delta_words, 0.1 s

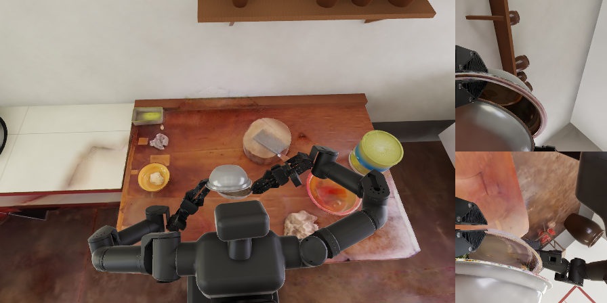R 123 1091 403, -82 43 -38, -58 -59 56, 7. L -74 1063 423, 61 -53 58, 79 41 -45, 11. Camera 1472, 1 88 48, 100 -1 0

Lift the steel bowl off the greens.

R up 6 away 8 tipaway 10 ccw 2 tipleft 1 close 7 L left 1 up 2 near 2 tipaway 9 ccw 2 close 11
